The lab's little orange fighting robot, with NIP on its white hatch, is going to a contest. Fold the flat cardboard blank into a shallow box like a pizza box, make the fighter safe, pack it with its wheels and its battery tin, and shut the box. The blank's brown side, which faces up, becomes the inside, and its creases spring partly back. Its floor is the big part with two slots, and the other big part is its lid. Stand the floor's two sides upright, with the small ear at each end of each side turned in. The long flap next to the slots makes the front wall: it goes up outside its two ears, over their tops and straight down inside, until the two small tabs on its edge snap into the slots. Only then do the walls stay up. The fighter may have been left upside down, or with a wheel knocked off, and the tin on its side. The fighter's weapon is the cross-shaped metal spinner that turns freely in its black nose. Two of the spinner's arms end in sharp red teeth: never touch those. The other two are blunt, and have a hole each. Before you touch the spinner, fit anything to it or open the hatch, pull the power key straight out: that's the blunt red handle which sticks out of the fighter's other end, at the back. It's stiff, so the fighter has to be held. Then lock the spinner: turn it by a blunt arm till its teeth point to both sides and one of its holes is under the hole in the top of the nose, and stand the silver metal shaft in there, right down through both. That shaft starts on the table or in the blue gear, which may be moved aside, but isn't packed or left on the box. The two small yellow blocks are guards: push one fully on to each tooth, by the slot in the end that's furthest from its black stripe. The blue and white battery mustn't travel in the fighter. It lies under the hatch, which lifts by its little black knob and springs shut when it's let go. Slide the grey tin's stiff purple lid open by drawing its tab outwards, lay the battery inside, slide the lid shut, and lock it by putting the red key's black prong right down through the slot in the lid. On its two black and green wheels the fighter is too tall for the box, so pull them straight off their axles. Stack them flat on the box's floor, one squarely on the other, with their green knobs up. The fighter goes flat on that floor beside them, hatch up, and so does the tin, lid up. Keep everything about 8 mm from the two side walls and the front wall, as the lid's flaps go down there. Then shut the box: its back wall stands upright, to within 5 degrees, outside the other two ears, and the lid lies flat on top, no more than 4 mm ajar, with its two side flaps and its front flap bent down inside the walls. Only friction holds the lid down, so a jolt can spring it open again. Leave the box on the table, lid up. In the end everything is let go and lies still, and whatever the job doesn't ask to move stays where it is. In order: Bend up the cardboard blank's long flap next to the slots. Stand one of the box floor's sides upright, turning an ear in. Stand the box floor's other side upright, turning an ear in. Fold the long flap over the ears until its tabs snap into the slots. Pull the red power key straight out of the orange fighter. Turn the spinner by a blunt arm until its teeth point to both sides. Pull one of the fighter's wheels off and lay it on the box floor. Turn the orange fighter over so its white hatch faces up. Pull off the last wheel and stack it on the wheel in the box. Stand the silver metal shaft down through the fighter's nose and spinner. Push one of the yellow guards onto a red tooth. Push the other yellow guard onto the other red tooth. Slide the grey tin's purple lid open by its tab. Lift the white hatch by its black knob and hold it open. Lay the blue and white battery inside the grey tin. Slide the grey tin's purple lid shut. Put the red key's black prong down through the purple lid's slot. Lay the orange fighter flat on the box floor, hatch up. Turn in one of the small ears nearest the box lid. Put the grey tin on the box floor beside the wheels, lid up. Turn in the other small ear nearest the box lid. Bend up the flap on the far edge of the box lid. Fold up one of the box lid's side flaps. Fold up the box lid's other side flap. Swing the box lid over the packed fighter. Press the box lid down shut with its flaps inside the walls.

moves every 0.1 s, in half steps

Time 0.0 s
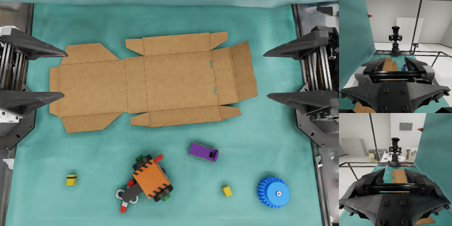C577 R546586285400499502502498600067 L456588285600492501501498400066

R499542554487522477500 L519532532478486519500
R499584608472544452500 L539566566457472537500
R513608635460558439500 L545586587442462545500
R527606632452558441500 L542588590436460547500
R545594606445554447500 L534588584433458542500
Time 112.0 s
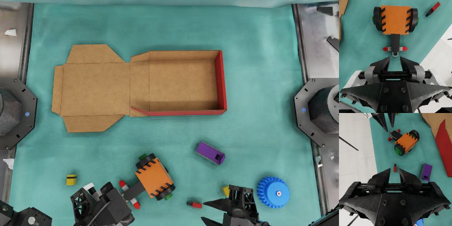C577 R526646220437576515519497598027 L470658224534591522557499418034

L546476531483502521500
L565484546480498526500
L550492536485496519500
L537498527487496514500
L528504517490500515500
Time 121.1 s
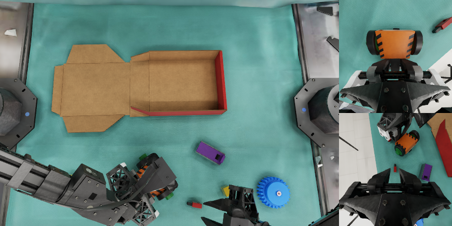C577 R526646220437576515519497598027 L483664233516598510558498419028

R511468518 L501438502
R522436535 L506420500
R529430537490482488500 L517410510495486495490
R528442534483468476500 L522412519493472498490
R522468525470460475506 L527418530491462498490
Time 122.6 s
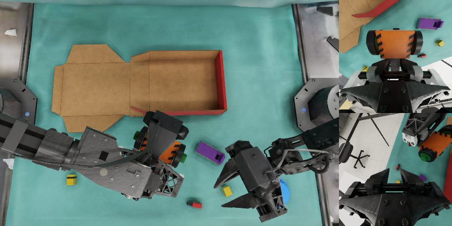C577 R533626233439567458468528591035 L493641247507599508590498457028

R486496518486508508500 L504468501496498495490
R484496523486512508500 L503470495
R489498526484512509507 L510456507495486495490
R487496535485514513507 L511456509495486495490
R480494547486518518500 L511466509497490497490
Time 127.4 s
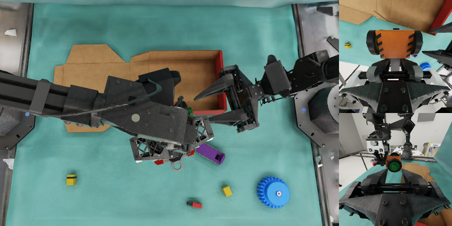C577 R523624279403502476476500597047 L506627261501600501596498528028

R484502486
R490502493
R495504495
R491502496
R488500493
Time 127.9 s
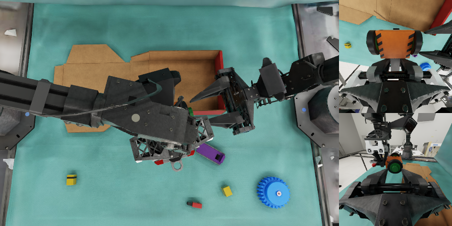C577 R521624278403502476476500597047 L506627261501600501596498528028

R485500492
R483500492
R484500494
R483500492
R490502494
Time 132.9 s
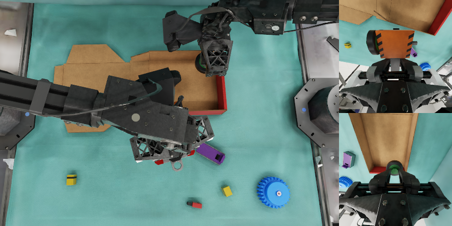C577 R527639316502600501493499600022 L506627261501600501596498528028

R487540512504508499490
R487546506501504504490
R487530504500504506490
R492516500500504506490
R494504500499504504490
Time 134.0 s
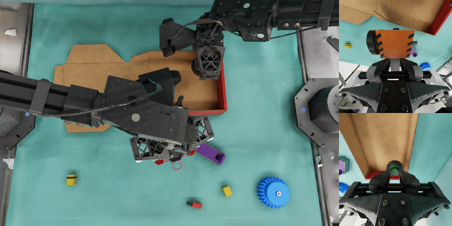C577 R526647317502600502496498600022 L506627261501600501596498528028

R499494502
R499494502
R498494501
R501496502
hold
hold
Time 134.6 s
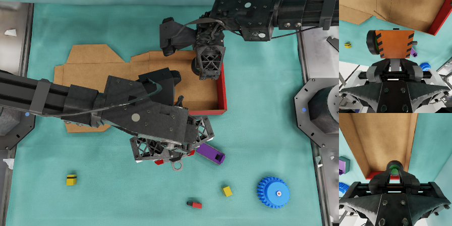C577 R526646317501600503496498600022 L506627261501600501596498528028

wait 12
R502520501
R502534501
R504542501
R506542500
R506538500
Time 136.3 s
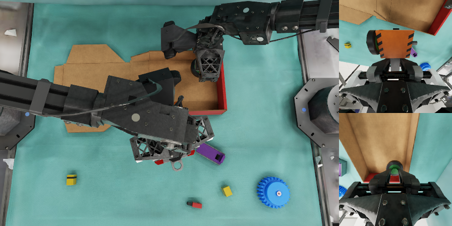C577 R526651317500600503496497600022 L506627261501600501596498528028

R504534501499502496490
R504532501
R507532502
R507532502
R506530500
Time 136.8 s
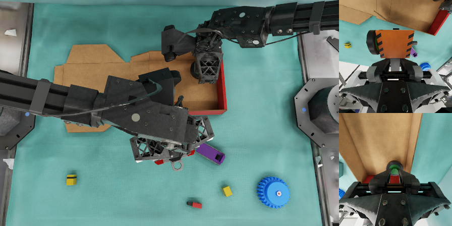C577 R526655317500600503497497600022 L506627261501600501596498528028

R506528500
R506520500
R506518500
R504516499
R504514499
R504512499
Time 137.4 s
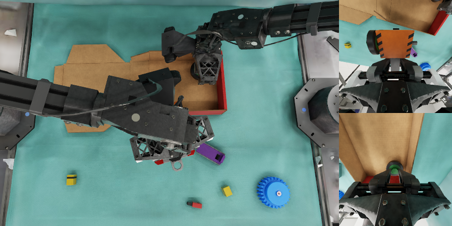C577 R526656317500600503497497600022 L506627261501600501596498528028

R504512499
R504510499
R502506499
hold
hold
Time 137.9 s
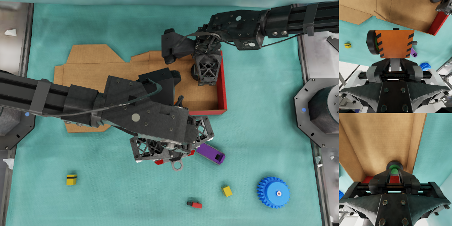C577 R527658317502600503497497600022 L506627261501600501596498528028

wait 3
R502504499
R500508500
R500510500
R500512500
R500514500
R500512500
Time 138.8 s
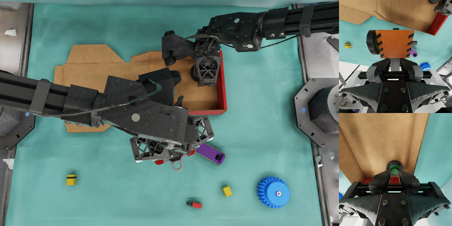C577 R527660317502600503497497600022 L506627261501600501596498528028

R500512500
R500514500
R500500500
R500500500
R500500500
R500496500
R499496498
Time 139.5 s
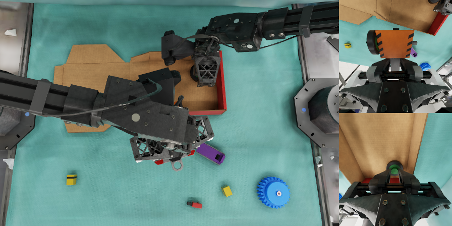C577 R526660317501600503497497600022 L506627261501600501596498528028

R499494498
R498494499
R496494501
R494494502
R496494501
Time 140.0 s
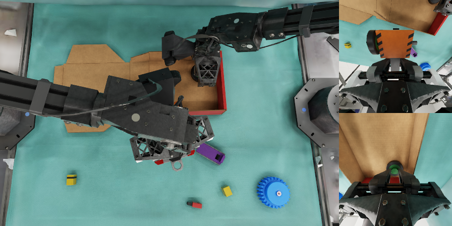C577 R527660317502600502497498600022 L506627261501600501596498528028

R494494502
R494494502501500502514
R494494502501500502510
R494494502501500504508
R494494502
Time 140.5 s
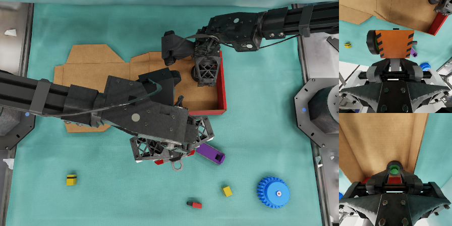C577 R527660317502600502497498600031 L506627261501600501596498528028

R496496501
R498496501
R498496501
hold
R499460498
R499426498
R496404501
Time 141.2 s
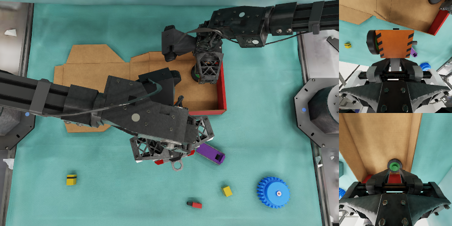C577 R527654317501600503497498600031 L506627261501600501596498528028

R494402502
R480422510507496517500
R465442516514490535500
R451460524523484552500
R449476525527482559500
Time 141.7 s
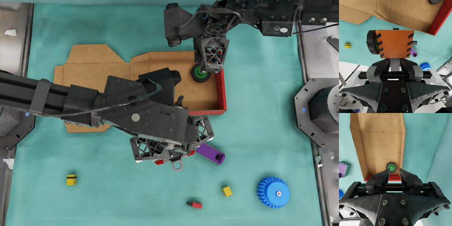C577 R520637320478597511493487599031 L506627261501600501596498528028

R452480522529482558506
R458482520530482556506
R470480513532482553506
R480482510533482551500
R491480505535480550500
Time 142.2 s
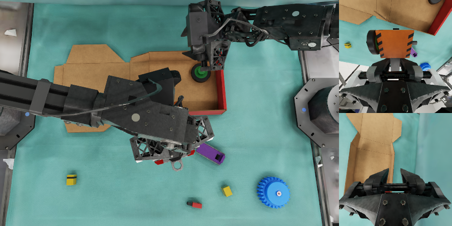C577 R513632323437573527490459591038 L506627261501600501596498528028

R500480500536482548500
R506472498536484546505
R506464498540484545505
R501458496545482541505
R498456492549480540500
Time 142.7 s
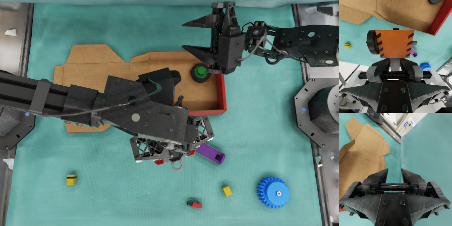C577 R514625324415540534498432573044 L506627261501600501596498528028

R496464472553470535500
R496472455561460531500
R499496421563444524505
R504514395564434519505
R517532362559420519505
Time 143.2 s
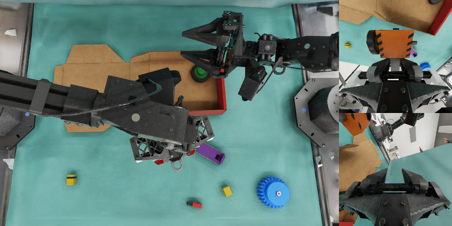C577 R513617314401503513501405532049 L506627261501600501596498528028

R532548341555410518500
R544554348540410516500
R550554361529416513500
R532542400512448505500
R506528427502474499500
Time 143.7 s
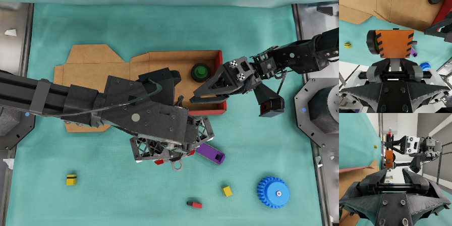C577 R519624286411494454507400500051 L506627261501600501596498528028

R496520455497490497500
R497518474496496495500
R500518492496498495500
R501518496496498495500
R500518494496498495500
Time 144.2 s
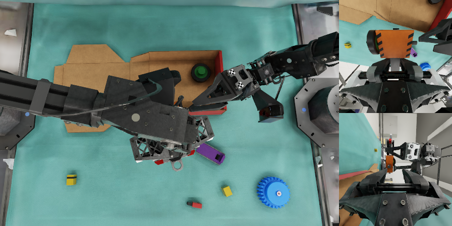C577 R519625283413494452507400500051 L506627261501600501596498528028

R501516496496500495500
R501512496
R501508496
R503506495
R501502496
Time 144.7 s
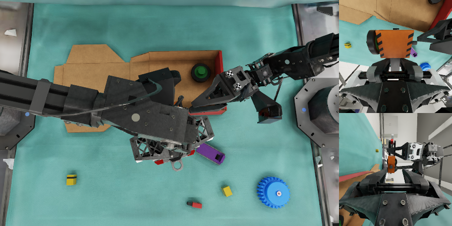C577 R519626282412495452505400501051 L506627261501600501596498528028

R501502498
hold
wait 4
R498508499497498497500
R493514496492496494500
R490518493492494492505
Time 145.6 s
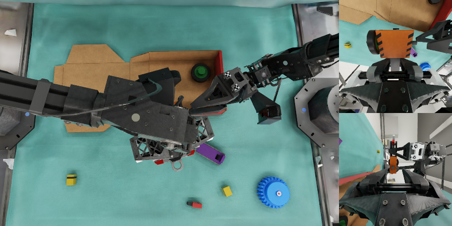C577 R519628282413496451502400504052 L506627261501600501596498528028

R485516492490492494505
R477508486495494497500
R470502482
R467498478
R467496480
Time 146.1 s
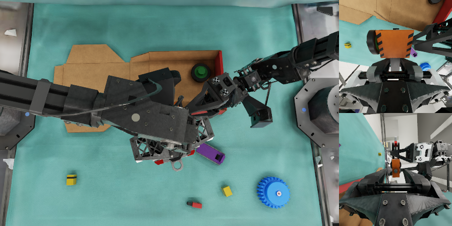C577 R514630278414497449500400507056 L506627261501600501596498528028

R471496485
R481496493
R483494492
R482494495
R481494491
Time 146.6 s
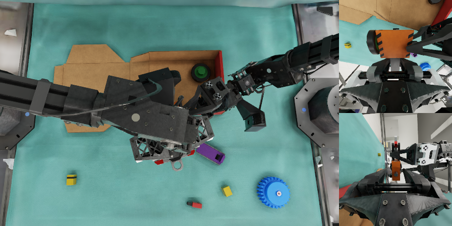C577 R511630276414497449499400507056 L506627261501600501596498528028

R481494491
R481494491
R486494494
R489494497
R492494500499500502460
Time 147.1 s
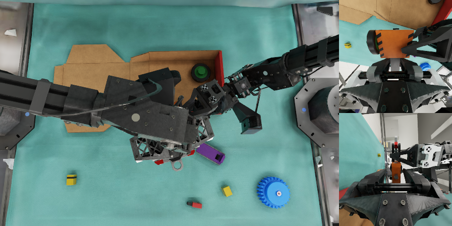C577 R509631275414497449499400507049 L506627261501600501596498528028

R494494502499500502460
R494492500499500502460
R498496499500498500472
R498496499500498500473
R498496499500500500473
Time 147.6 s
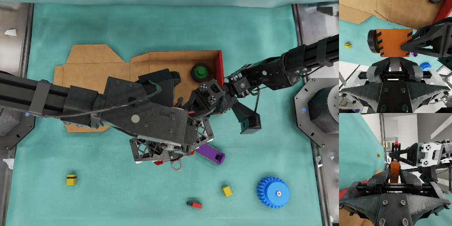C577 R508630275414497449499400508028 L506627261501600501596499527028

hold
R498496501
R498496501
R498496501
R498496501
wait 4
L501500502499500498514
L501502502500500500513
L501500502499500498511
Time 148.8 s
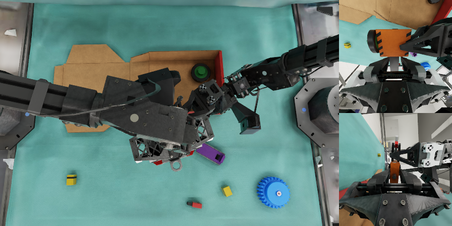C577 R508630275414497449499400507028 L506627261502600501596498528039

hold
L498502499
hold
hold
hold
hold
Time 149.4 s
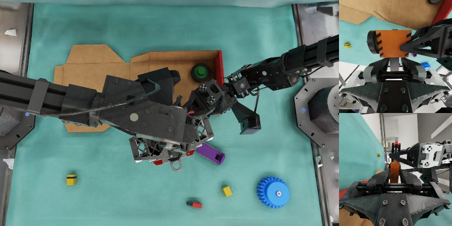C577 R508630275414497449499400508028 L506627261502600501596498528039

L498468499
L497436497
L482422488499516498500
L468424482499534496500
L444446470499554498500
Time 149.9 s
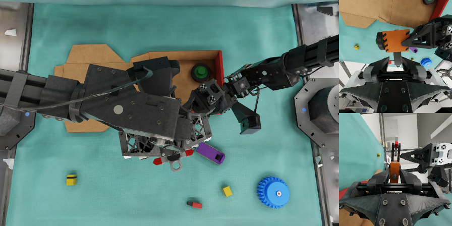C577 R508630275414496449500400508028 L501616261502600501599498515039

L426462459500566500500
R500504500467500480490 L419476456500570500500
R500506500434502458490 L421482462500570500500
R500506500416502445490 L435488477500570500500
R499510498413502442490 L446492486502570501500
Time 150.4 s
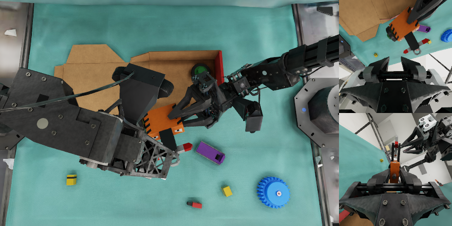C577 R508629274413497451477414546028 L484609253503600500592497462039

R499510498411502442490 L465500500502568501500
R501512496411502442490 L475502507502568501500
R500514494411502444490 L483506515501568502500
R502516493411502442490 L489508520501568502500
R504520493411500442490 L490508524501566502500
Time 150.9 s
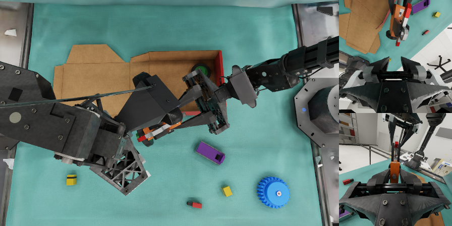C577 R508626273412499453455474585028 L478608255503600499562497422039

R504522493411500442490 L491508527501564502500
R505524495409500443490 L493508525500566500500
R505524495409502443490 L493506525502566499500
R507524494409500443490 L497508526502566499500
R506524492409500445490 L499508527502566501500
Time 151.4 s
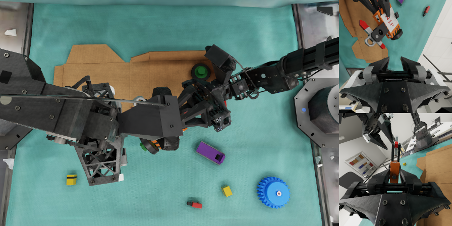C577 R507624275412501453464563569028 L474608261502600498508497400039

R506524492411500444490 L515512531501566502500
R506524492411500444490 L528514534500566500500
R506524492409500445490 L548520538500566500500
R506524492410500446490 L567522539500566500500
R508524492447500465490 L580524542500566500500
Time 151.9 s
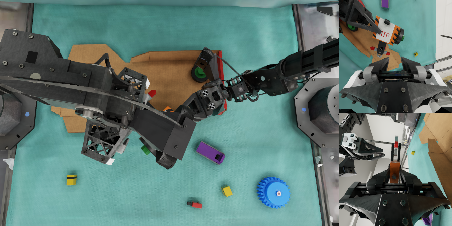C577 R505624277412500452497600506028 L480610271501600497454498411039

R508522492481500483490 L587526542500566500500
R508520492498498494490 L574528535499554498500
R507520494 L560532529499542498500
R507520494 L540538516499522498500
R507518494 L524544506500508500500
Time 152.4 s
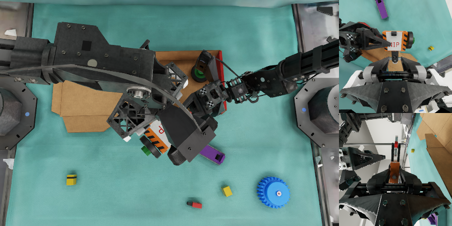C577 R506625277412501452501600501028 L491615278501600497427499431039

R507514494 L516532499
R505508495 L508526498
R503506497 L506518498
L506518498
L506516498
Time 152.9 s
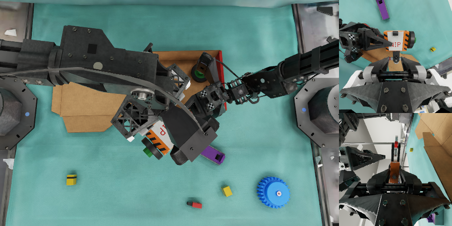C577 R506627276412502452502600502028 L492617278502600497427499432039

L506516498
L503510497
L501506498
hold
hold
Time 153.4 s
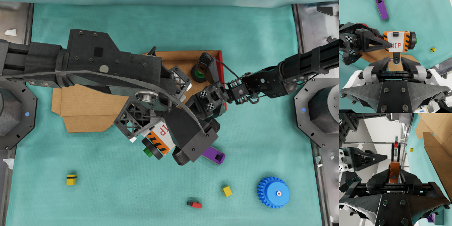C577 R506627276412502452501600502028 L492619278501600497427499432039

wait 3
L496506501
L492512502
L488518503500498500500
L487518504
L490518503
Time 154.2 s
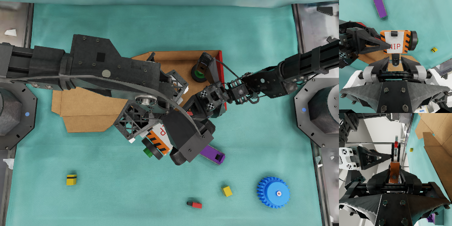C577 R506627276412502452501600502028 L491624278499600497427498432039

L495518504
L497518503
L497514503
L497512503
L499506502
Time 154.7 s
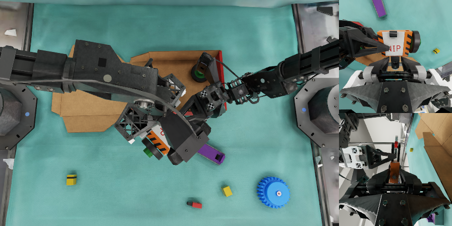C577 R506627276412502452501600502028 L491628278500600497427498432039

L499506502
L499510502
L497516503
L497516503
L499510502
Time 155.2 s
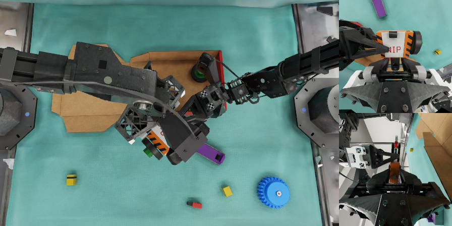C577 R506627276412502452501600502028 L491630278501600497427499432039

L499508502
L497504503
L499504502
L499502502
L497502503
L499502502
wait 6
L500498500500498500491
L500496500500498500491
L500496500500500500464
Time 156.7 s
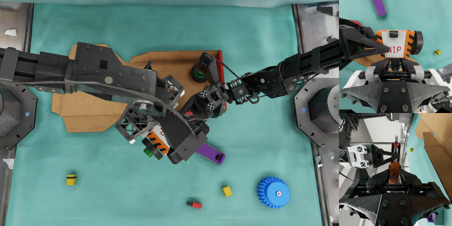C577 R506627276412502452501600502028 L490631279501600497428498431030

L500496500500500500469
L502496499499500498473
L502496499499500498473
L502496499499500498473
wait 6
R500498500500500500525
R500498500500500500525
R498500501499502498521
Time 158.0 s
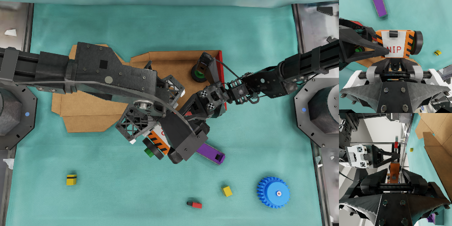C577 R506627276412502452501600501049 L491631279501600497428499431028

hold
hold
hold
R501498496
R501496498
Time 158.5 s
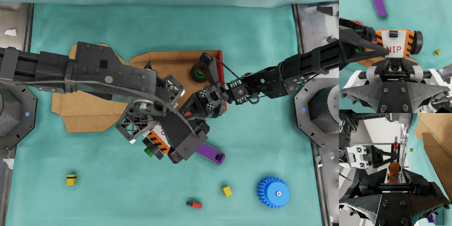C577 R506627276412503452502600501052 L491631279501600497428499431028

hold
R527498513
R554502528
R567502539
R569500545
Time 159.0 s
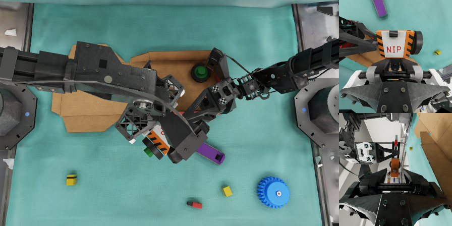C577 R514626279412502452502600501052 L490631279501600497428499431028

R559500531530506510500
R549502519557512517500
R538502510574516521500 L488500489500466500490
R530504504579518521500 L476498480500430500490
R526504497581518521500 L472498468500410500490
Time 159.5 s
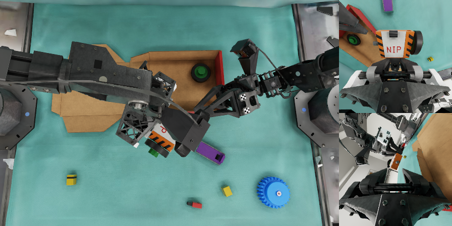C577 R523625281408508462490590543052 L489630278502600497445498417028

R526506495581518521500 L475500461501408502490
R525504499578518519496 L482500457501410502490
R525506499578520519500 L488498458500410500490
R525506501578520519500 L497500459500408500490
R527506499578520519500 L503500460502408501490
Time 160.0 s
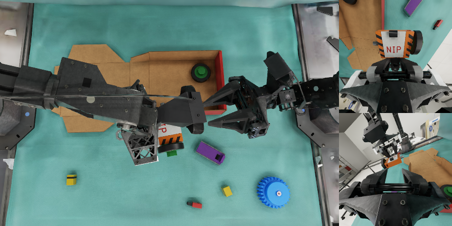C577 R528624278402507484487536593048 L486629267503600498526498403028

R519504501572520521500 L514500463502408501490
R513506501568518518500 L525500464502408499490
R494512502542512509500 L534506472501408502490
R478518502516506499500 L539506476501408502490
R478516504 L543506484501408502490
